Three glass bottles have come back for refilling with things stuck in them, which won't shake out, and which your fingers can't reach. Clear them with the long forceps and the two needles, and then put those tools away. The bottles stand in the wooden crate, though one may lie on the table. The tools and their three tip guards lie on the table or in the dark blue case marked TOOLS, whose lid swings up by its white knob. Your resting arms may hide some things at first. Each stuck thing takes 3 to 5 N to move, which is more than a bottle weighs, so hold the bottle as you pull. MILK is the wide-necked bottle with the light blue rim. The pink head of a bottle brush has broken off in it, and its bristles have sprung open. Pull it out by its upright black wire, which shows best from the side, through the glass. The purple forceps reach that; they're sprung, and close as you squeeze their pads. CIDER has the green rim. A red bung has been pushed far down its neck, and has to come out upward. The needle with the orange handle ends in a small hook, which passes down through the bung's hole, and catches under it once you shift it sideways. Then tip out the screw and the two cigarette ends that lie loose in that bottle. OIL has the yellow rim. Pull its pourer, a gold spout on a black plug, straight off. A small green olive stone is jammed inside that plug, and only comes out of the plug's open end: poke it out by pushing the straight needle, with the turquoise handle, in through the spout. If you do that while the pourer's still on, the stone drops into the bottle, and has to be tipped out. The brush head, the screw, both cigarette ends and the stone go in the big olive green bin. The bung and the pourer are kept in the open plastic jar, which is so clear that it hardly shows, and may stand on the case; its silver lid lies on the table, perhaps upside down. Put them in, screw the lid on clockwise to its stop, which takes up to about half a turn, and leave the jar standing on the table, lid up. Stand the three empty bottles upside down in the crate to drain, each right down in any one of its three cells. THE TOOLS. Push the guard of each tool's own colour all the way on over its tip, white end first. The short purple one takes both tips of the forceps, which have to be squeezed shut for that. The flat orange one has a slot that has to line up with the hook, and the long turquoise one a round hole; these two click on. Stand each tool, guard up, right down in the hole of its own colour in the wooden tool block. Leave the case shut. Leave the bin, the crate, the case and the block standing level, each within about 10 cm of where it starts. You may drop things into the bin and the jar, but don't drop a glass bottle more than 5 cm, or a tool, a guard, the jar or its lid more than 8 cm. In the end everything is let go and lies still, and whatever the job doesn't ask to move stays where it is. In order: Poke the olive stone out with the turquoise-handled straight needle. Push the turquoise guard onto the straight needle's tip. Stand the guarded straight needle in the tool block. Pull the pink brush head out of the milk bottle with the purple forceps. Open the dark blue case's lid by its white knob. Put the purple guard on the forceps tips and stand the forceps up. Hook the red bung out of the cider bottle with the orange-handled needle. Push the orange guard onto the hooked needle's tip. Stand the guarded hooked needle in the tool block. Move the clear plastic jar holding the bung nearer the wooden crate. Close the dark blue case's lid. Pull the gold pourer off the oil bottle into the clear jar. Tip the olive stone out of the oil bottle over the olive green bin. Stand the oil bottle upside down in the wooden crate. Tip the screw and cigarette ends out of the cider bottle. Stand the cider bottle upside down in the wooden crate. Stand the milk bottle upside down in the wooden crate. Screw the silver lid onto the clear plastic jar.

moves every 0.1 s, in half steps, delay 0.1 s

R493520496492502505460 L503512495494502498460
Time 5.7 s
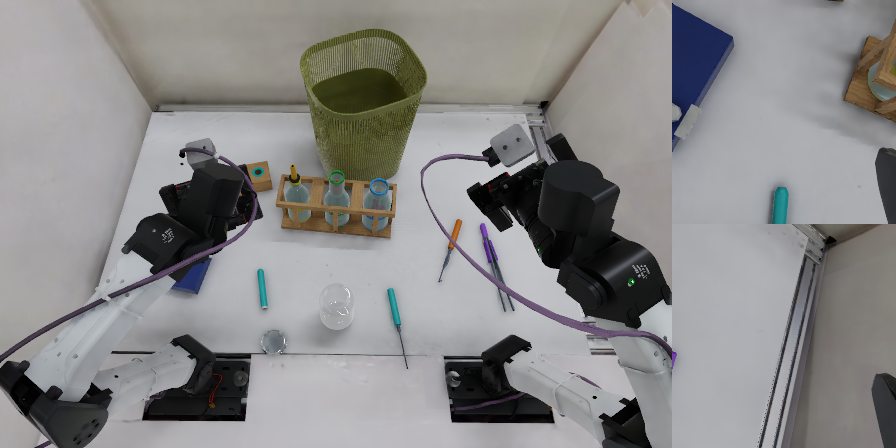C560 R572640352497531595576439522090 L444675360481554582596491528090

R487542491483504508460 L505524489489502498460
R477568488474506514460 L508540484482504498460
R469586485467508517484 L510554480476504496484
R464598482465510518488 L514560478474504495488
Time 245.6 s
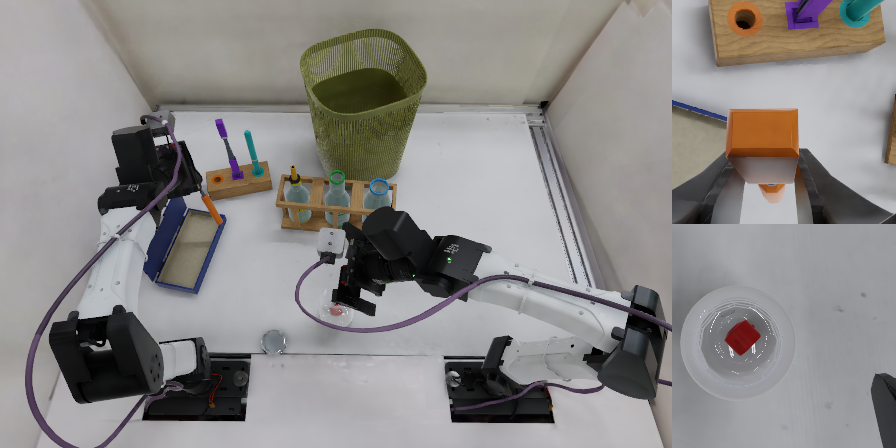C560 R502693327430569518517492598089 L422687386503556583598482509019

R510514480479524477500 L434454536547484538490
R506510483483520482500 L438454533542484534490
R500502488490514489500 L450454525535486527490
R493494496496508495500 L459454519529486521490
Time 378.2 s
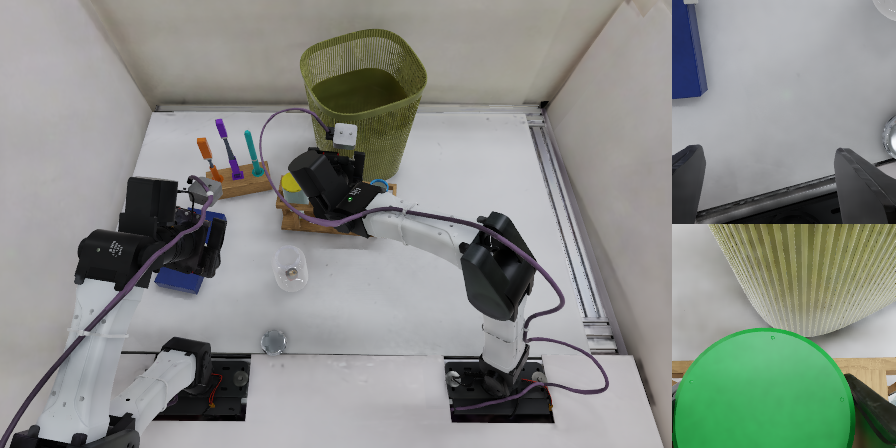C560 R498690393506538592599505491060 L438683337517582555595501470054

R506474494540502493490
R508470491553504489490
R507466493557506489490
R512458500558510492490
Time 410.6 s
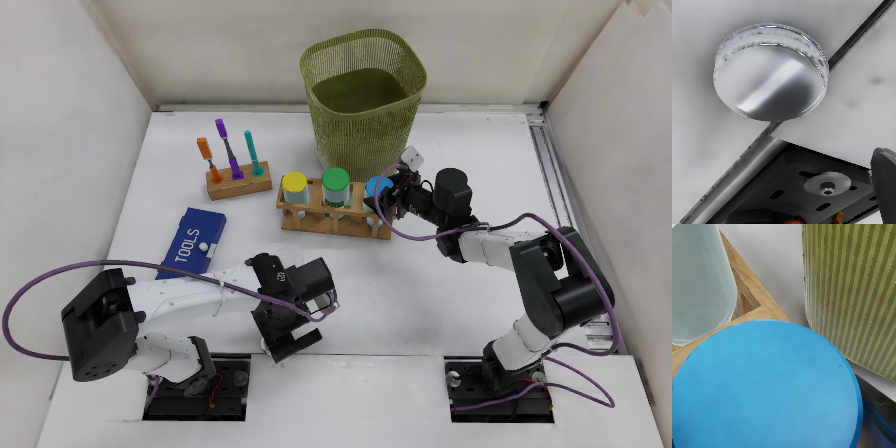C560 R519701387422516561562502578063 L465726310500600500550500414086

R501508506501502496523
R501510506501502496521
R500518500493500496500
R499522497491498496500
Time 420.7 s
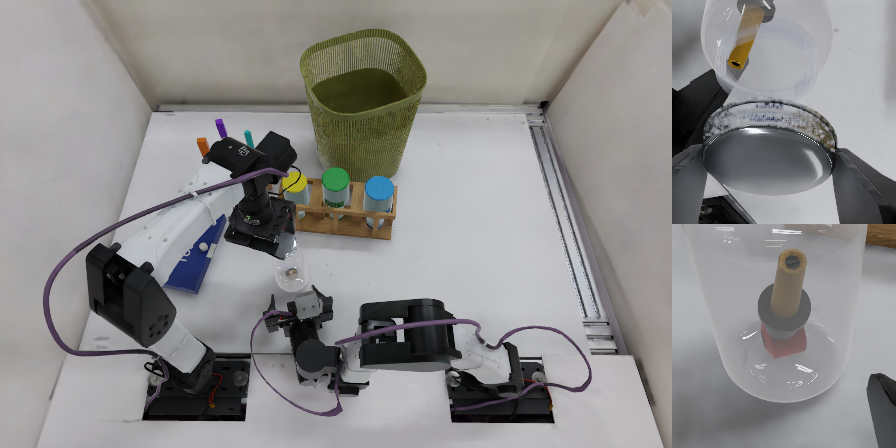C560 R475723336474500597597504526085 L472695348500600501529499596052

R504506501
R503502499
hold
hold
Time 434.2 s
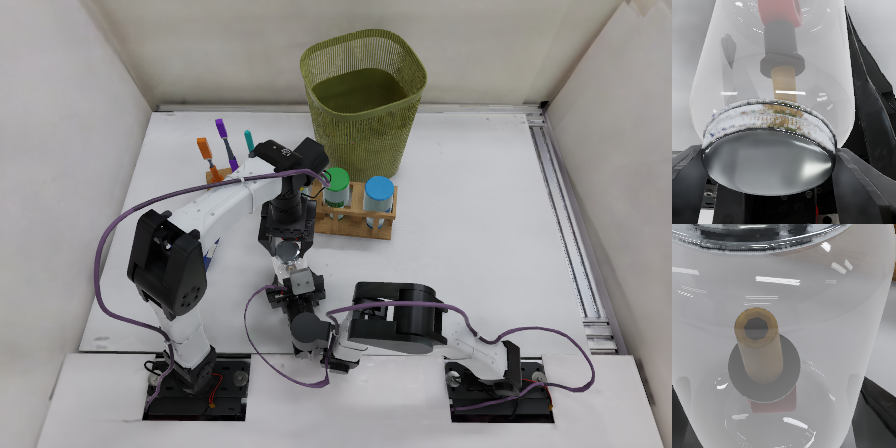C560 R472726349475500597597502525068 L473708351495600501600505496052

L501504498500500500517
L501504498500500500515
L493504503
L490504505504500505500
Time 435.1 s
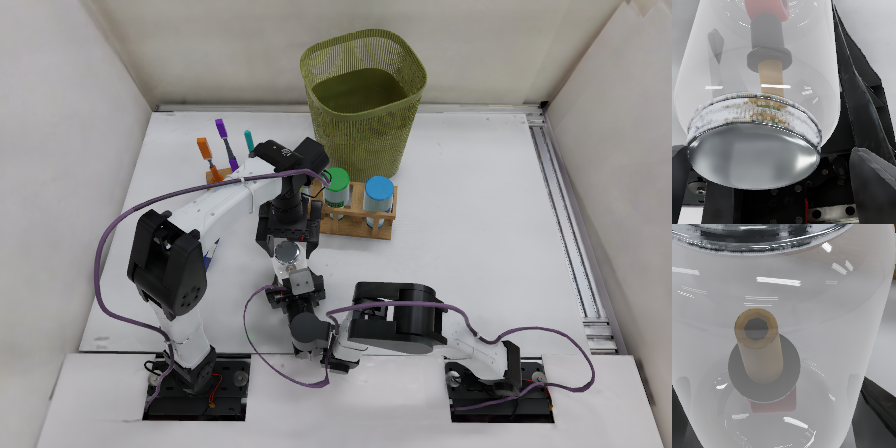C560 R472726349475500597597501525068 L474708350497600500600503496068

L496504499
L497504498
L498504496
L498504496
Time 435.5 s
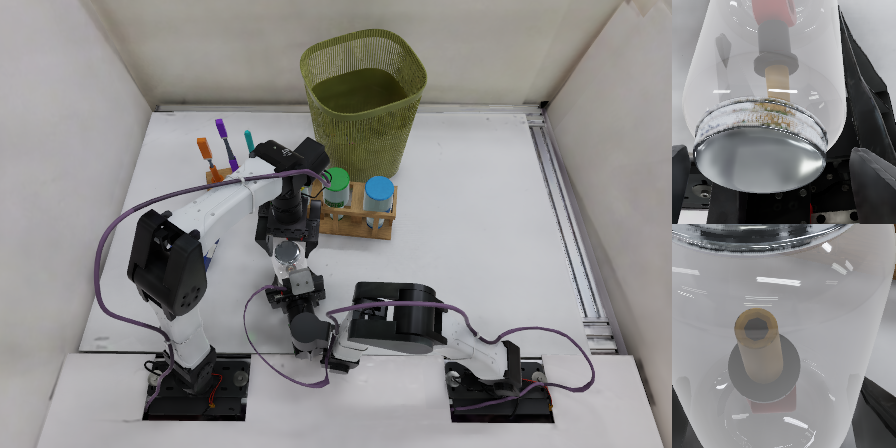C560 R472726349475500597597501525068 L473708351496600501600504496068

L498502496
L498502496
hold
hold
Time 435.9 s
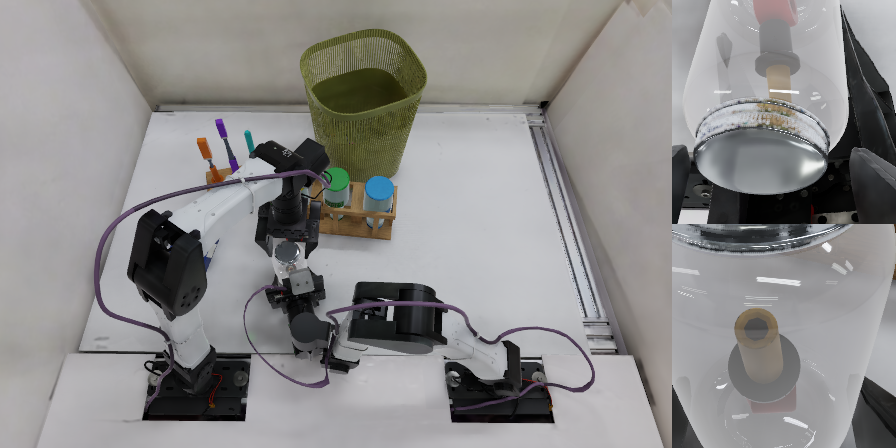C560 R472726349475500597597501525068 L473708350495600500600505496068

hold
R502500501499502502522 L500486500
R503500499499502502522 L500478500
R502498501499500502519 L500470500
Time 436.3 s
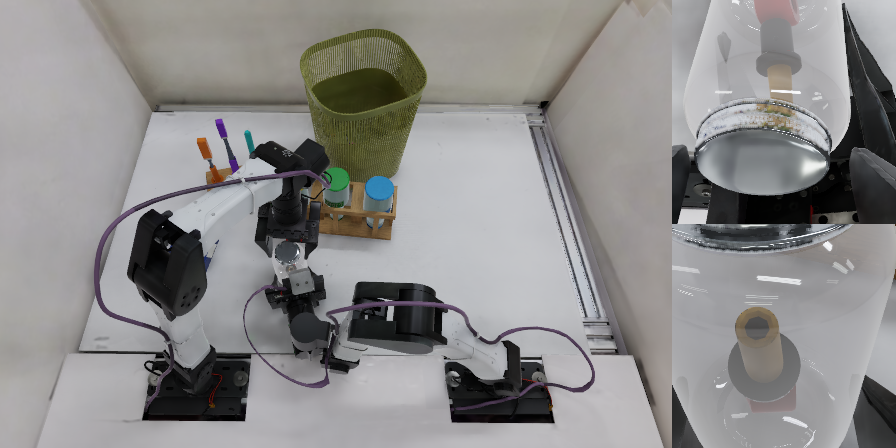C560 R472727349475501597597499525088 L473708350495600500600505496068

R500494500 L503470502
R497490501500500507500 L503466502
R496488499500500507500 L503468502
R496488499500500507500 L502466501
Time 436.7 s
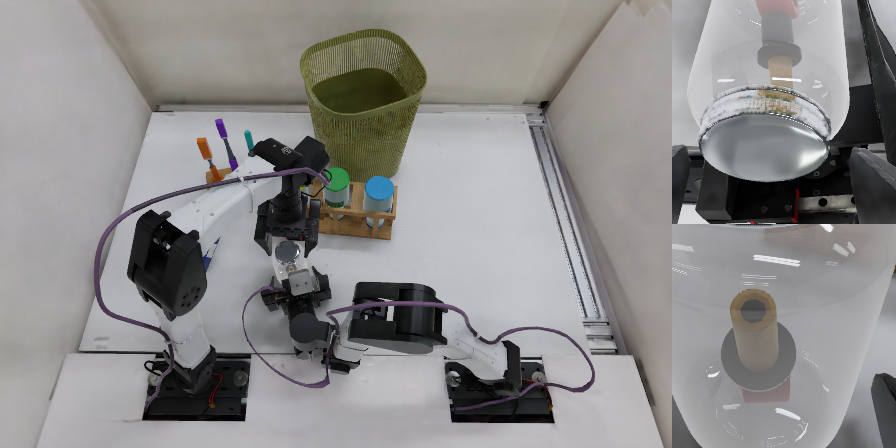C560 R473728349475502597597498525089 L473706350495600500600505496068

R497488501500500507500 L503464502
R497488501501500506500 L502464501
R497488501 L502470501
R497488501 L502478501
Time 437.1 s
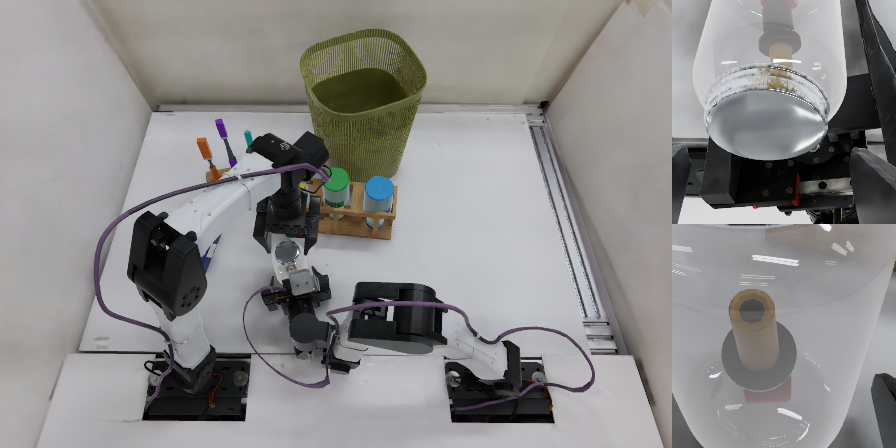C560 R473728349475501597597500525089 L473703350496600501600504496068

R497490501 L502484501
R497492501 L502486501
R497492501 L503486502
R497494501 L503486502
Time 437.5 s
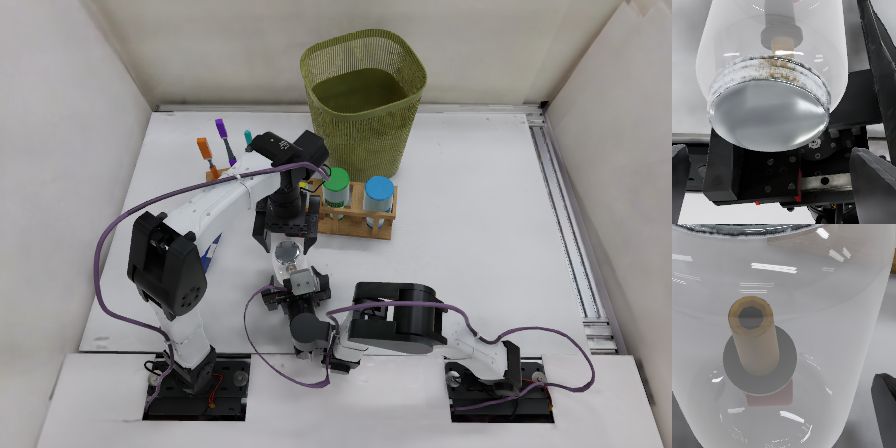C560 R473727349475501597597501525089 L473702350495600500600505496068

R499494502 L503488502
R499496502 L502492501
R499496502
R498496499
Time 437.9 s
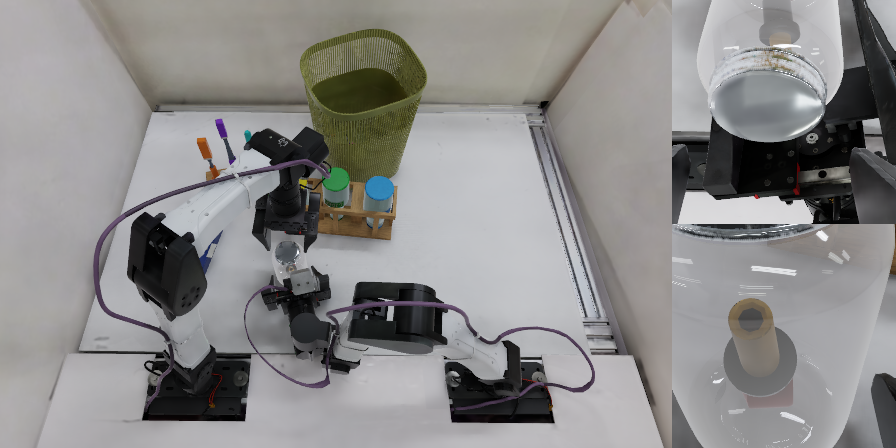C560 R473727349475501597597501525089 L473701350496600501600504496068

R498496499
hold
hold
hold
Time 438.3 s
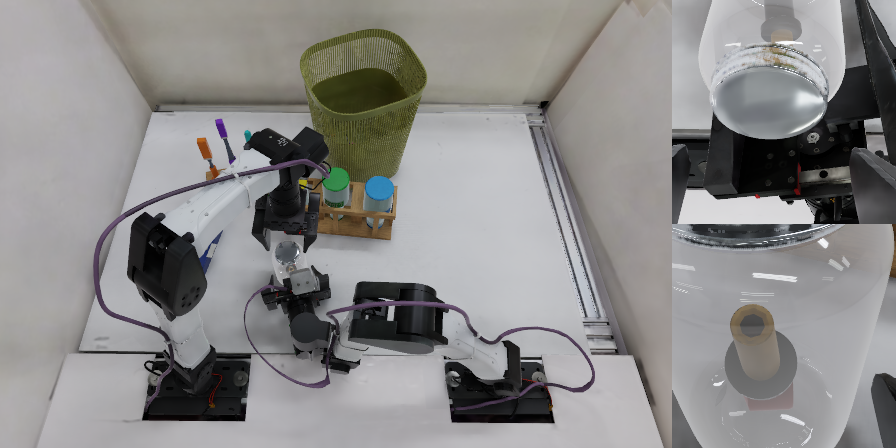C560 R473727349475501597597501525089 L473700350496600501600504496068

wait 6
R502500494 L499500502501500498500
R503500488 L493498503502502497500
R508496477 L488494500505502496500
R513494465500502500500 L482490498505504496500
R519492445 L477488495508506495500
R527496429498502496500 L472486491509508494500
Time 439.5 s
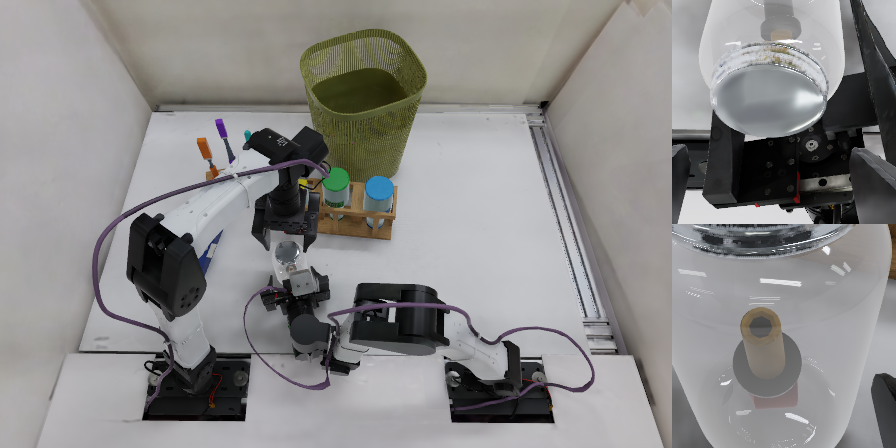C560 R472725346475500597597503525089 L473699350497600502600503495068

R537498431495498490500 L466488490510508495500
R546498437493496486500 L465490492510508495500
R557498453492494483500 L465492492510508495500
R562502464489492481500 L467494493510510495500
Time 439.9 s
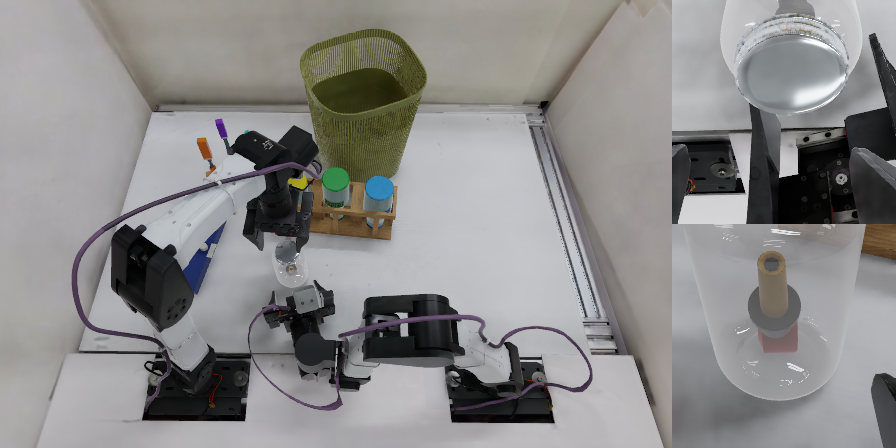C560 R476720336472502596596501528089 L469697348500600507600501493068

R567508470486490477500 L467494493512510496500
R571512475486488474500 L467494493512510496500
R574512481481488474500 L466494494512510496500
R577518488480486472500 L463494495514510497500
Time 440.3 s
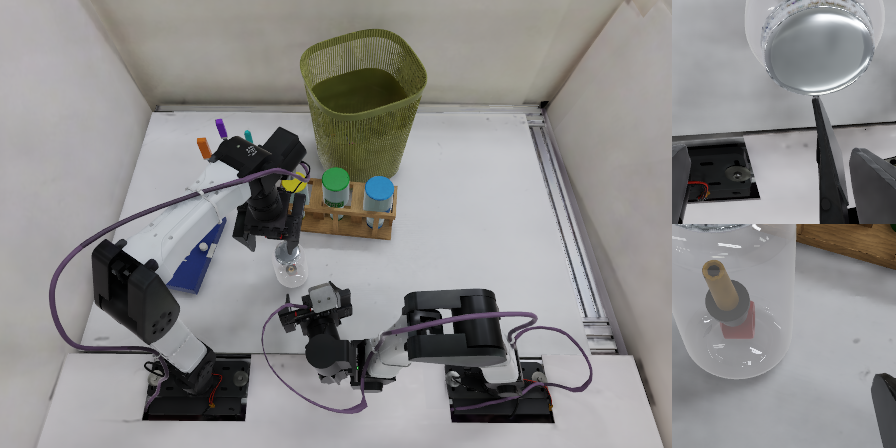C560 R485714334469508595595499532089 L466695347503599511599499490068

R581522493478488471500 L463496495514510497500
R587526499477488469500 L466496494514510497500
R592528502474490466500 L464496496515510495500
R595530507472492465500 L466496497515510495500
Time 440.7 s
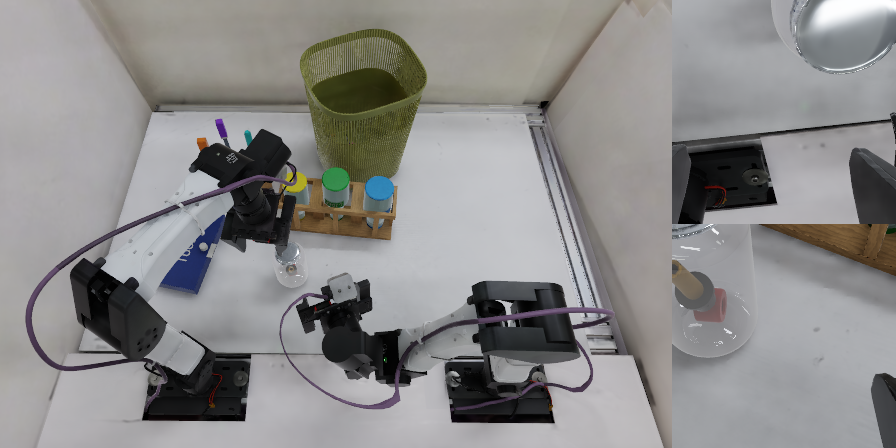C560 R495708333463518591592498538089 L461692345505598517599497486068

R597530506471492467500 L464498496514510497500
R599532502470492466500 L467496495514510497500
R601538499468492465500 L469498496514510497500
R601536499466492464500 L469498496516510498500
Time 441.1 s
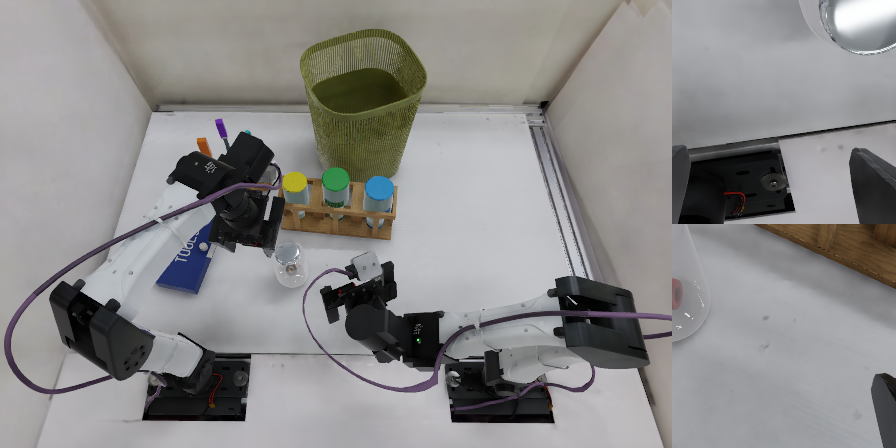C560 R506702336461529587591499541089 L457690344508597523599496483068

R600536496465492465500 L469500496517510496500
R599532495462494466500 L469500496517510496500
R593522493462494470500 L469498496517510496500
R586512492463494473500 L472498499517510496500
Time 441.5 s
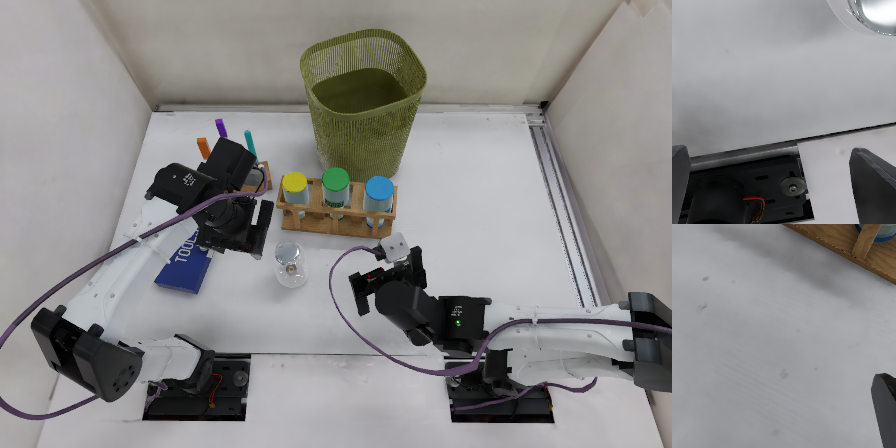C560 R520700337462543582591498542089 L452688342510595529598496480068

R586506489463494476500 L475500498516510498500
R586508485463494476500 L475502498514510497500
R584504485464494474500 L475502498514510497500
R581500489466496475500 L475500498517508496500
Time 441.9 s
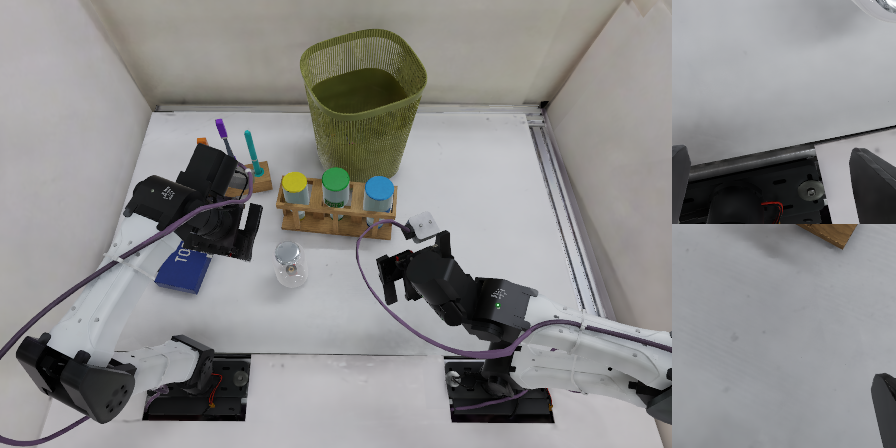C560 R533694339465554577591502541089 L448686340512593535597496478068

R580498490466498478500 L477500499517510496500
R579496489468498479500 L478500497517510496500
R577496488470498480500 L478500500516508498500
R574494486470498480500 L480502501516508498500
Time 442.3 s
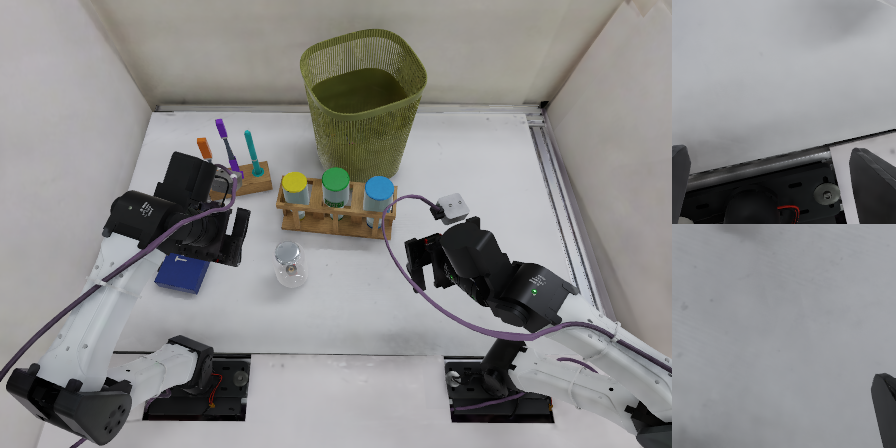C560 R547687340471563572594502535089 L443684338514590542597496476068

R570496484469498482500 L482502502517508499500
R570498481468496484500 L482502502517508499500
R562502478468496484500 L483502504517508499500
R552506479468494487500 L486502507514508500500
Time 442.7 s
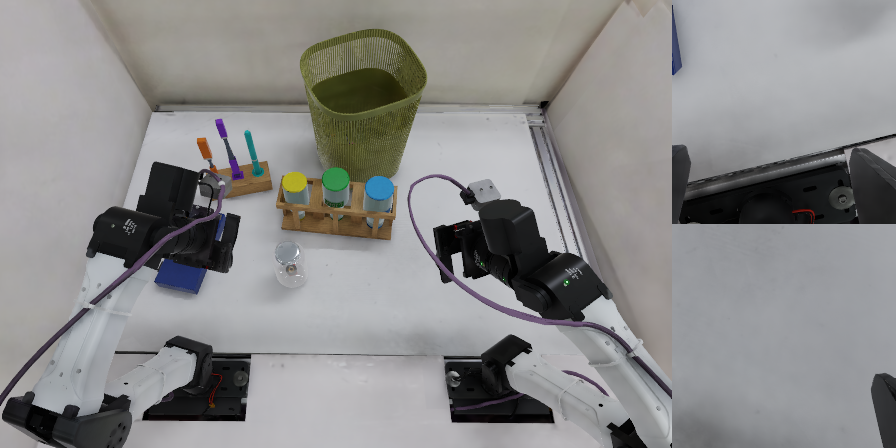C560 R559682340478569569595501530089 L441683336515587547597498474068

R533512479472490489500 L489506510512508500500
R525516483472492491500 L493508510510508499500
R521516485474492493500 L495508511510508499500
R519512489477494495500 L495508511510506499500
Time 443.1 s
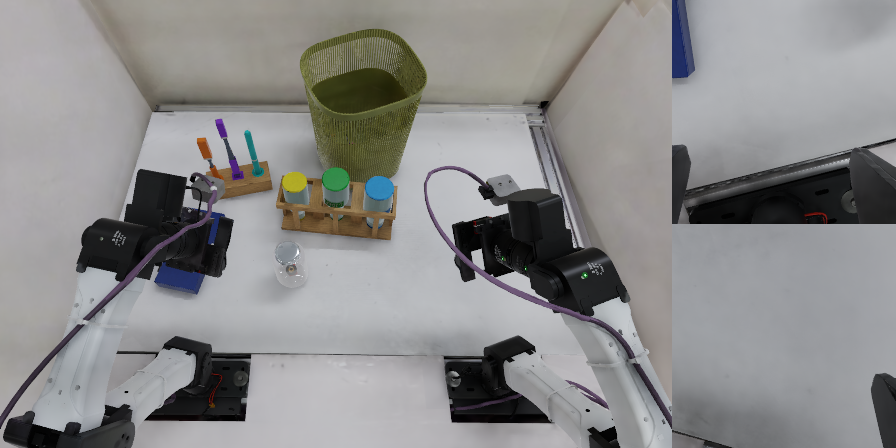C560 R565681338481574564596500529089 L439682336515585550596499473068

R514510493480494494500 L497506512510506499500
R507512493483494496500 L498508513507506500500
R506512494483494496500 L498508513506506499500
R508512495482498498500 L498508513506504499500
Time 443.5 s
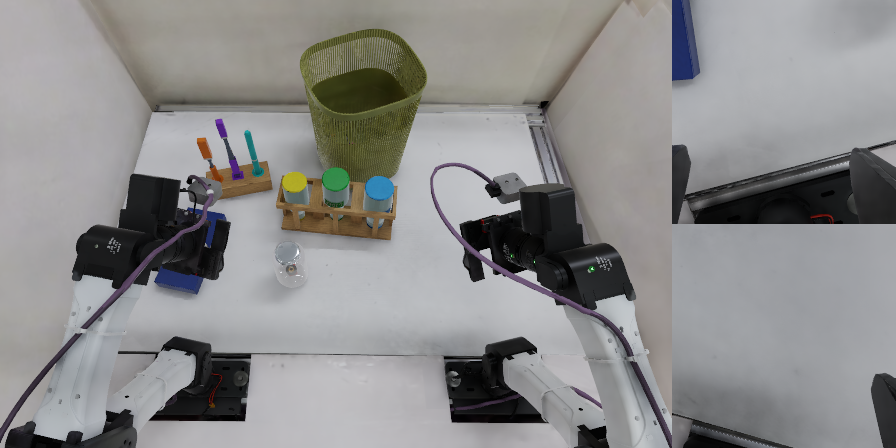C560 R567680337481577562595499530089 L438682335516584552596499472068

R511510498482500498500 L498508513507504500500
R510510499482498498500 L500508512507504500500
R506512499484498499500 L500508512507504500500
R501514498487496498500 L500510514506504499500
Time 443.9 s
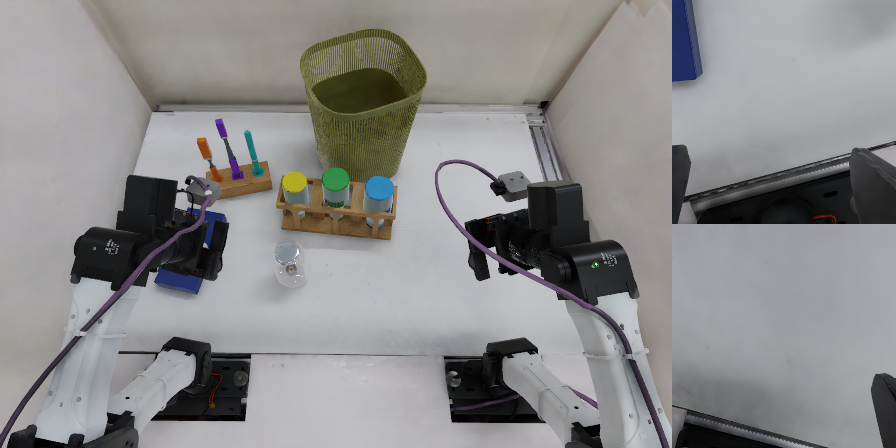C560 R570679337483578560596499529089 L437681335516583553596500471068

R496516499488496500500 L500510514
R496516499488496500500 L500512514
R494516501487498501500 L501508513
R494516501487498501500 L502502511
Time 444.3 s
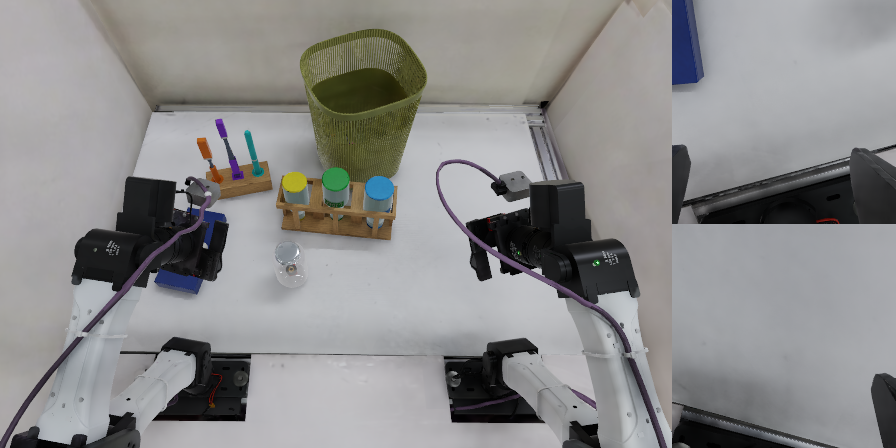C560 R570679337483579559595498530089 L437683336517583553596500470068

R494514501490498501500 L502498508
R497508501493500500500 L501498503
hold
hold
